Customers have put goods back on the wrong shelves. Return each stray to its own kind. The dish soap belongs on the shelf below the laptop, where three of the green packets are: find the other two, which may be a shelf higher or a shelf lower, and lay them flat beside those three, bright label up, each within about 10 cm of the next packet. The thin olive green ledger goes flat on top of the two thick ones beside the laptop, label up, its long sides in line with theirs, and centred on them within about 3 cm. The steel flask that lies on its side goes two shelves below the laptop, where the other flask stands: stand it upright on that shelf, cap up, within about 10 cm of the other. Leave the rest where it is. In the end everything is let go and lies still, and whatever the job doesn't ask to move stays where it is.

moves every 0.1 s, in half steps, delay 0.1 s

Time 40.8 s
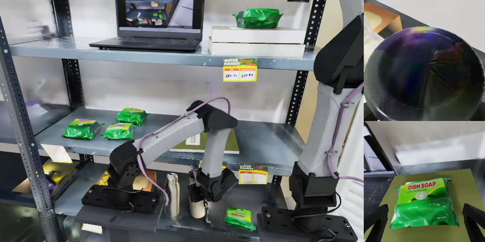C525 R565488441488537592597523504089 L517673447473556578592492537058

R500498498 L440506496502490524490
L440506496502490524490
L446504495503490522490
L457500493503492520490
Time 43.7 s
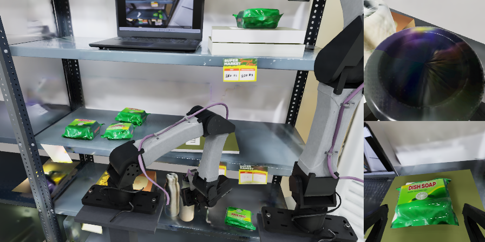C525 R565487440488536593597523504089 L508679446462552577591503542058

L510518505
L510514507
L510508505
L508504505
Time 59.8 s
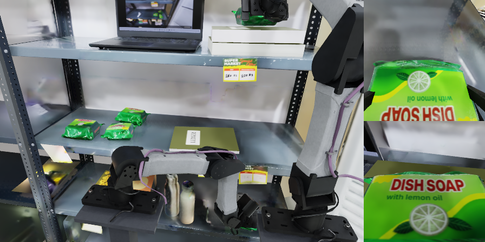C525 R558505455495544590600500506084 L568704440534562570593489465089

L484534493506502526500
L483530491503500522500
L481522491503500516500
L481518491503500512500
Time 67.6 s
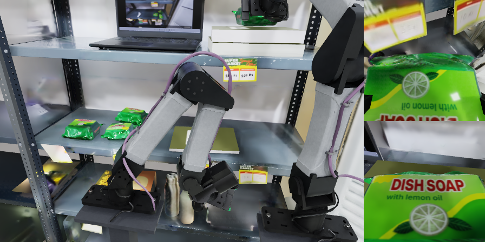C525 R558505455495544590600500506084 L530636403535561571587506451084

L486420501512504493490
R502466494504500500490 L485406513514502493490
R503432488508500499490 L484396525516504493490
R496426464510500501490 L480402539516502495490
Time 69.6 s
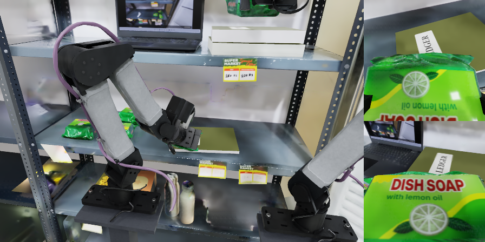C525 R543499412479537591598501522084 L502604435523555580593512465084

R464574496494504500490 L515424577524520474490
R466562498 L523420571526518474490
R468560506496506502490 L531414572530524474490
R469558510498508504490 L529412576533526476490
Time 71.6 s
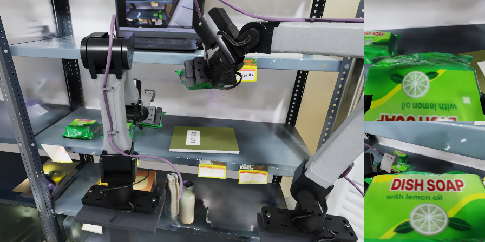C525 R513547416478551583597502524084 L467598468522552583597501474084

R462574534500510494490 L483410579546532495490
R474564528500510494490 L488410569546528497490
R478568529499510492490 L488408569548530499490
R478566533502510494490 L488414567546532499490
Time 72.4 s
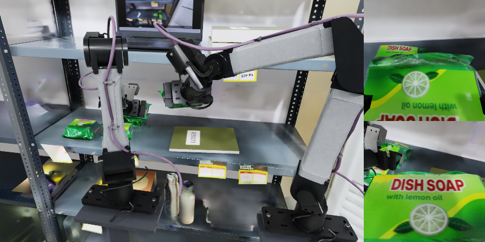C525 R499566425481553582598501522084 L450595481524545586596499474084

R473570550502508494490 L472424568542532501490
R480556539502508494490 L481430555540530503490
R479546545502506496490 L479434551538530504490
R473534554504506498490 L481438551538532504490
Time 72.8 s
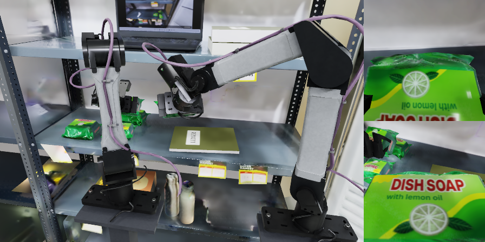C525 R495575430484555582598499520084 L441593486524542588597499474084

R464534566504506500490 L472440558538532504490
R473528552 L479440547536530504490
R475528552 L477442546536530506490
R474526560 L477442548536532506490
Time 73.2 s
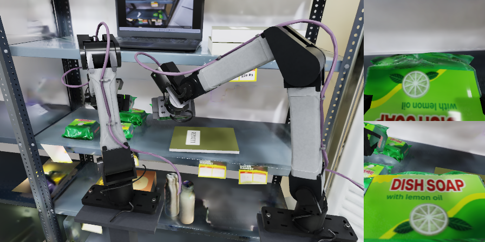C525 R490581439485555582598500518084 L433593492524540588597498474084

R467528576504502498490 L469446554536534506490
R476524560 L479448543534532506490
R479528555504500496490 L479450541532530506490
R478526560504500496490 L479454543532532506490
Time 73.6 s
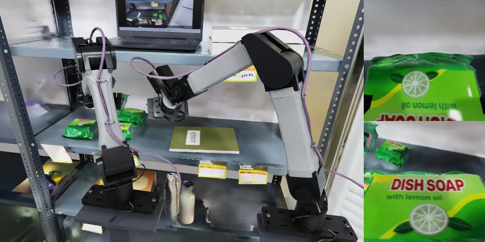C525 R484585451486553583599500517084 L423593498525538589596498473084

R469524576506500498490 L469456552533532508490
R476520560 L479456541533530508490
R482522561 L478464537529530508490
R480522563504500496490 L481468543527530508490
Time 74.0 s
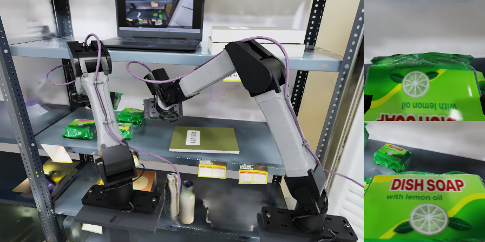C525 R480588460486552584599500516084 L415594503525537589596498474084

R471524578 L473472554527532508490
R482524559504498496490 L485470543529530508490
R486528559504498496490 L494486538520528507490
R484528561504498496490 L504500538512528507490
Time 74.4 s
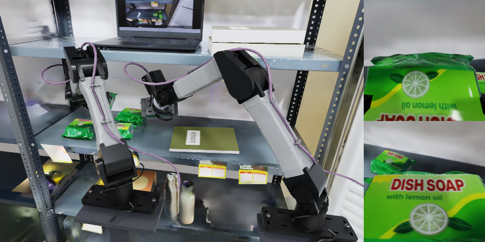C525 R476592470485550585599500517084 L407597508525539589596498473084

R473526578506498500490 L505510550509528509490
R480520559 L509500542511526509490
R486526559504498498490 L516510535509524509490
R486526559506498498490 L526514532509524509490
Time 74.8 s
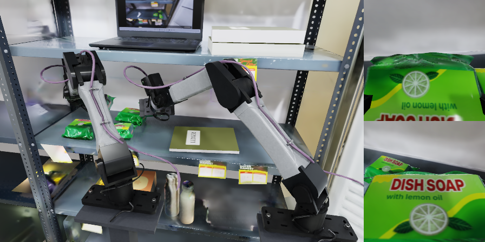C525 R472595483484546587599502517084 L404603512525548584596497473084

R482526563506496500490 L530516538509524509490
R488530557 L532512538510524507490
R493534543502498496490 L530496532516524505490
R496532530 L524478529524524504490
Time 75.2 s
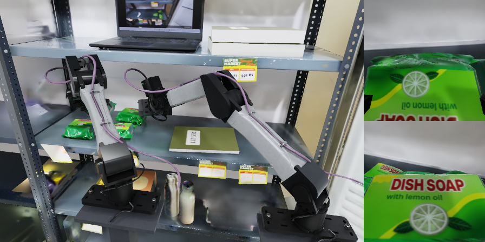C525 R469599492483543589598503517084 L406610514525556579596496472084

R497532518 L520464529528522504490
R499530514 L518458531532522504490
R499526512 L518456531532522504490
R499524512500498496490 L518456531532524504490
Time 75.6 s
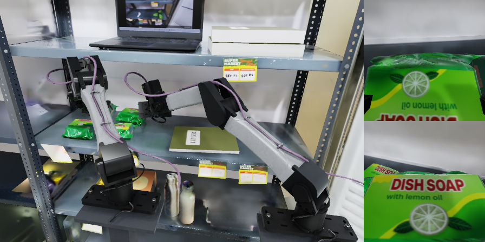C525 R468603494483543589598503518084 L406611514525557578596497472084

R501522512 L518456531532522502490
R503522514 L520456529530522500490
R503518514 L521456523526520498490
R503512510 L519460517522516499490
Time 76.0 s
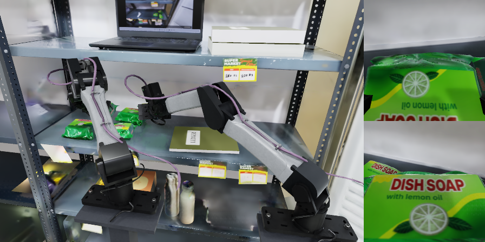C525 R468605496483542589598502518084 L406610516528553580595499468084

R504508504 L515466513518514499490
R502506502 L510474507514510499490
R502506502 L508484503508506499490
R502506502 L504492502
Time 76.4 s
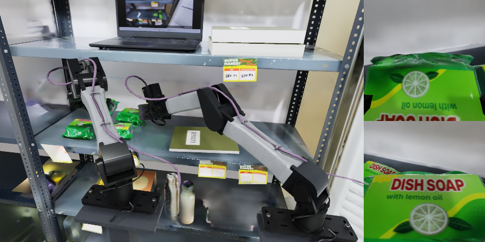C525 R468605496483542589598502518084 L408606518532546583593502463084

R502508500
R504510500
R502510500
R502508500
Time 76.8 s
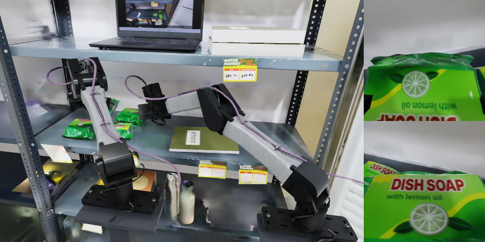C525 R468606497483543589598501519084 L408606518533546583592503462084

R502504500
hold
R500496500
R500496500
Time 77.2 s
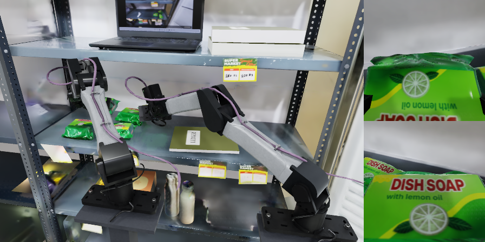C525 R468607496483543588598501519084 L408606518533546583592503462084

R500494500
R498508500 L500516498486498503490
R498520500 L498530498476498508490
R498534502 L498544498467498512490
R498548502 L500560498461498515490
R498552502 L503578490459498513490
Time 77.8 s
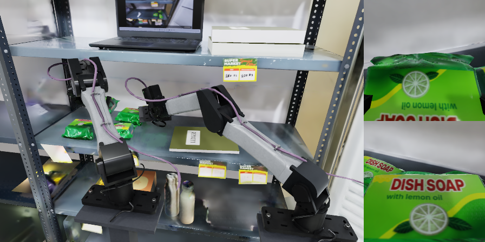C525 R468610497483544588598500519084 L407605520529553579592505462084

R498548502 L505588482456498509490
R496532502 L505586478462498504490
R496516504504500506490 L503572478470496504490
R496504504506500506490 L501552480478498501490
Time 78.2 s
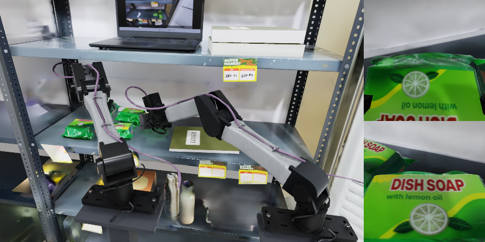C525 R469617496484546588598499519084 L407614519527565571592503462084

R496496504506500506490 L501534486484498501490
R496498504504500506514 L501524492490500501514
R498502502502500504506 L504522494492498501506
R500506500502500502506 L504522494492500501505
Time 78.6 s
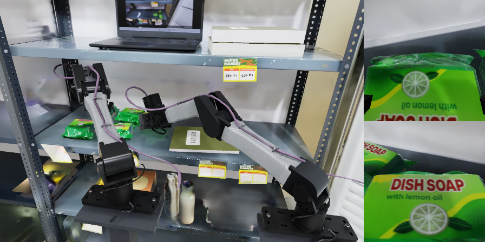C525 R467614497482541590598503519089 L407614519526567570592504462089

R506522494 L507532486488498499500
R507540488489500491500 L505538482486498497500
R509546485487498489500 L503542478484496495500
R509522481487498491500 L502520476494498492500
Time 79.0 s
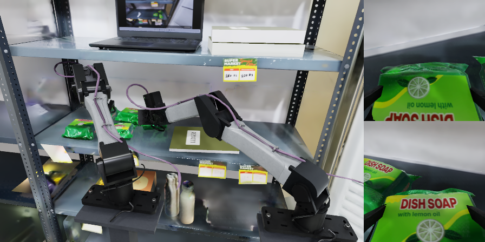C525 R467613498481538591598504518089 L407613520526566570592505461089

R511498477489500491500 L502496476505498490500
R506450476492500495500 L502458476521500485500
R505402480 L501408482539502479500
R507380482 L499370490551502479500
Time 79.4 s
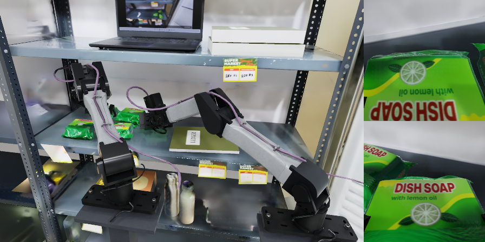C525 R469609495482543589598501519089 L408614514529562573593501463089

R507378480 L496352496557504480500
R535428476496504500500 L506366494549504485500
R562482472490506501500 L513390489539504489500
R567520476488506501500 L517422485526504492500
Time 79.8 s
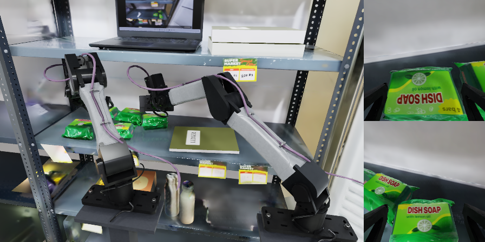C525 R474596491483544588598501518089 L409600512533544584593501463089

R569520482490508507500 L529450476516502493500
R573506487495508512500 L538470466508498494500
R579490483497508516500 L549482457503496492500
R552472491501504516500 L536478472504496496500
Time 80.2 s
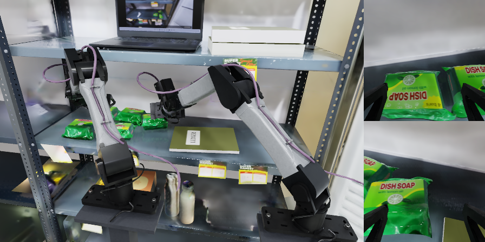C525 R489602487488550586599502512089 L414599506534542584593497464089

R548468491503504518500 L545474475504494498500
R551478485501502518500 L552474471502492498500
R569496476497504516500 L565482458498490496500
R549494483497502514500 L548478471500492498500
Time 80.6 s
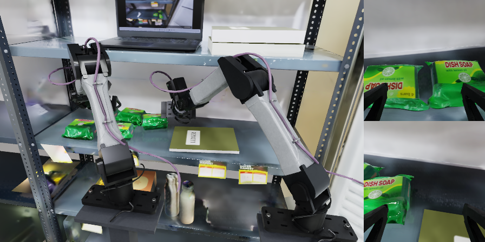C525 R499602484489551586599507509089 L424599500534544583593494465089

R551490487499504514500 L546476475502490498500
R553490483499504514500 L550480471500488498500
R568496474497504514500 L564486460496486496500
R549494483499502514500 L548482473498488498500
